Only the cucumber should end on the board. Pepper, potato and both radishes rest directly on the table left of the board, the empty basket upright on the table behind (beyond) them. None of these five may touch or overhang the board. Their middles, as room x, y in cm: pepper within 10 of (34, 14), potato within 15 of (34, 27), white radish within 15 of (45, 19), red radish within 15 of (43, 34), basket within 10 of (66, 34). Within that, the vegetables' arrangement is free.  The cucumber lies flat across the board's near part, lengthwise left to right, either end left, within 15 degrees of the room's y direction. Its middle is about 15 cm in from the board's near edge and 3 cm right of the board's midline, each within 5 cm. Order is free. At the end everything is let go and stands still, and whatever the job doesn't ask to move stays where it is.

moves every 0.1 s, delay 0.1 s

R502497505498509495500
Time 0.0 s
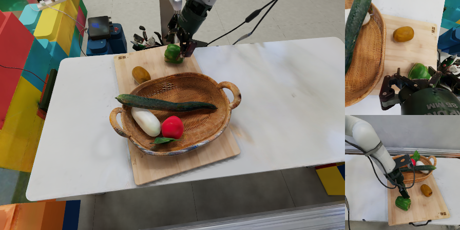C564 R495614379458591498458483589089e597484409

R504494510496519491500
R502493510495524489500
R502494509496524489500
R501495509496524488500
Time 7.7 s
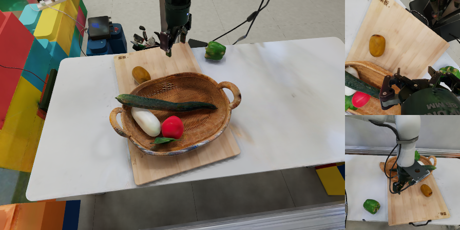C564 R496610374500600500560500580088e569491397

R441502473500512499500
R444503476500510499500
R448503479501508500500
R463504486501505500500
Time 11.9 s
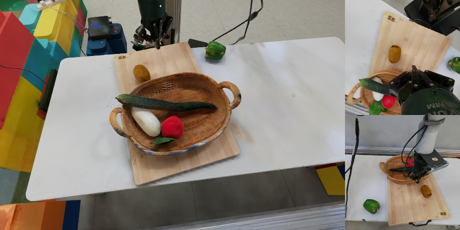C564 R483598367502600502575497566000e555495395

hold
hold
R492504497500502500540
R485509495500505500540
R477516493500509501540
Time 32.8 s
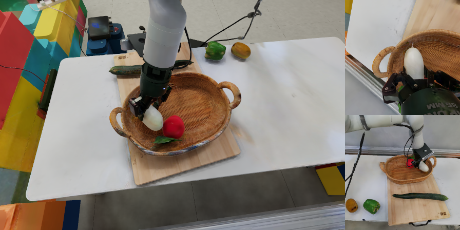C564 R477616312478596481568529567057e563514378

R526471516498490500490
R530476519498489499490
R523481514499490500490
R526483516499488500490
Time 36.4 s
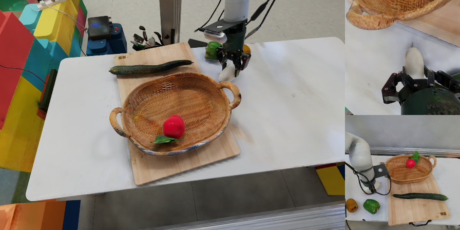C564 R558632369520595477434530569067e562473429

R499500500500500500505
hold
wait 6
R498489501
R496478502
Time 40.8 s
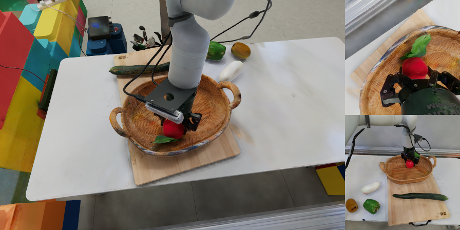C564 R498626302490598482407498538075e549510384

R501501500500500500460
R500501500500500500460
R500501500500500500460
hold
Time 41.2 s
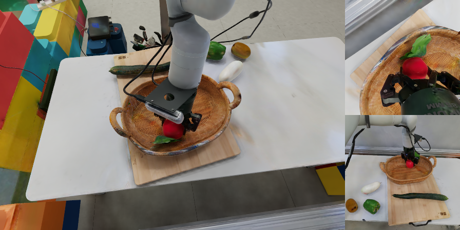C564 R498626302490598482407497538074e550509384

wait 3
R502489503
R503478507
R507459513500501500490
R510447518500502500490
R521445525501504500490
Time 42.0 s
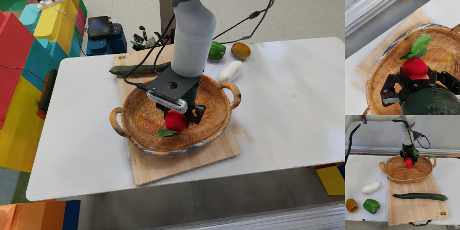C564 R501617307491598483408498539074e553504387

R530447531502507500490
R541457535503508500490
R545464536503508501490
R550476539504509500490
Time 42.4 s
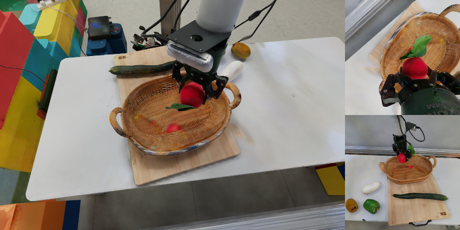C564 R514601320490599488412497548074e566492397

R552482538505510500490
R553489539505511500490
R554494537505511501490
R554498538506511500490
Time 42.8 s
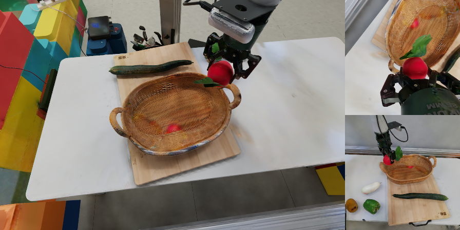C564 R535596336490600497421494561074e586486404

R556501537506511500490
R554502537506512500490
R555502537506512500490
R554502537505512500490
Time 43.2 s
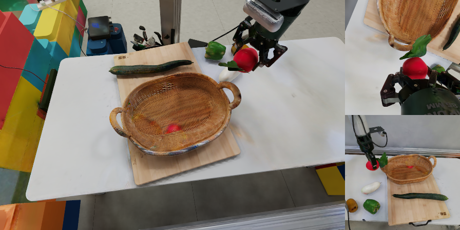C564 R558598352492599508434489574074e607486410

R554503537505512500490
R553503537506512500490
R553504537506511500490
R553508537505510500490
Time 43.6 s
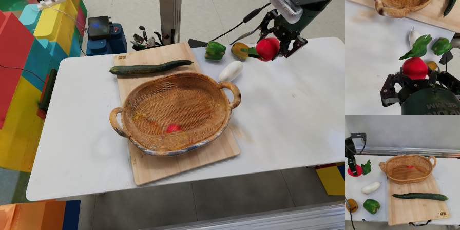C564 R580600368496598518448483584074e624491417

R552510537505510500490
R551516536505510500490
R550521535504509500490
R545531533504508501490
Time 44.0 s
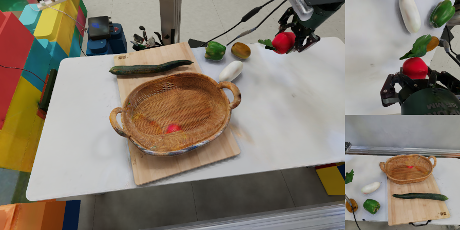C564 R602606383501597525461477589074e641498425

R540538530504508501490
R528544522503505501490
R516546514502503501490
R506536507
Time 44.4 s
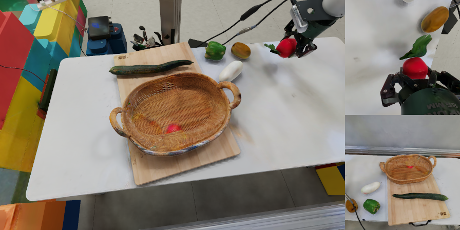C564 R617622393504596529470473591074e654509430

R501525504
R500517502
R500514502
R500507501
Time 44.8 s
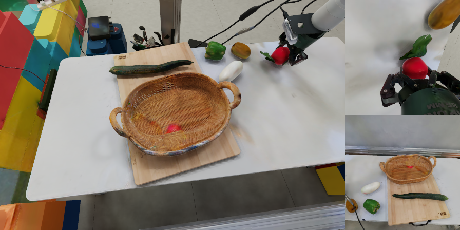C564 R618632394504595530471472592074e657515428

hold
hold
hold
R500499500500500500516
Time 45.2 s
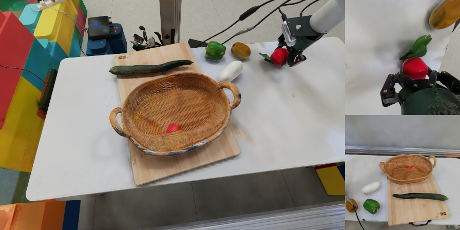C564 R618633394504595530471472591074e657516427

R500499500500500500516
R500500500500500500513
hold
hold
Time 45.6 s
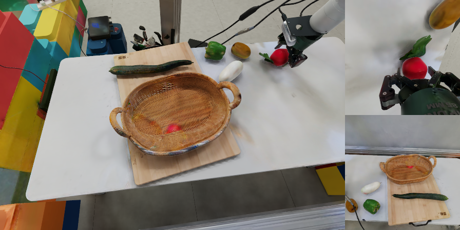C564 R618633394504595530471472591088e657515427

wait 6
R499488497
R497477495
R482466487498500499500
R467460482497500499500
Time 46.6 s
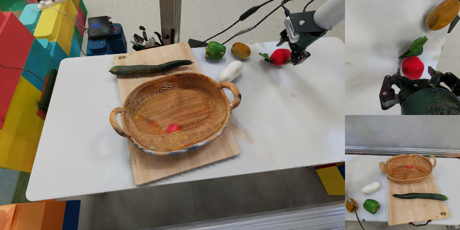C564 R616627393503595530471472591088e654512427

R453465479495500499492
R445475479493500498492
R440483481491500497481
R439487482490500497485
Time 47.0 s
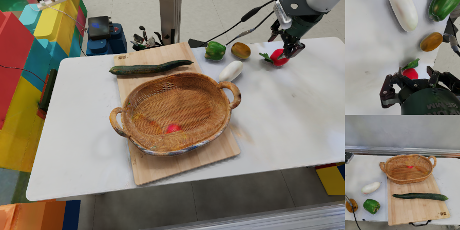C564 R596615384504597522469480593078e640499423

R437491483490500497480
R436494483489501497488
R436496484488501497492
R436496484488500497500
